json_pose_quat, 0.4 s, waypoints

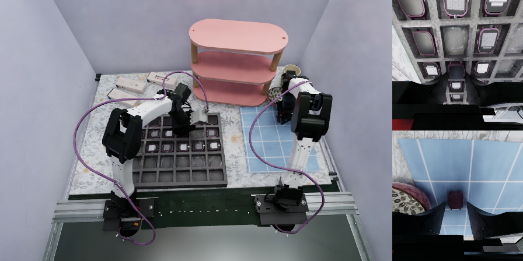R 405 -398 25, -1 -34 -94, -100 0 2, 56. L 331 86 55, -2 -33 -94, -100 2 1, 41. Camera -197 9 938, 51 1 -86, -2 -100 -3
{"right": {"position": [0.405, -0.398, 0.025], "rotation": [0.126, 0.698, -0.695, 0.115], "gripper": 0.056}, "left": {"position": [0.331, 0.086, 0.055], "rotation": [0.124, 0.692, -0.702, 0.115], "gripper": 0.041}}

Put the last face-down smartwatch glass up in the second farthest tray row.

{"right": {"position": [0.406, -0.398, 0.025], "rotation": [0.125, 0.699, -0.694, 0.118]}, "left": {"position": [0.331, 0.086, 0.040], "rotation": [0.124, 0.691, -0.703, 0.114], "gripper": 0.029}}
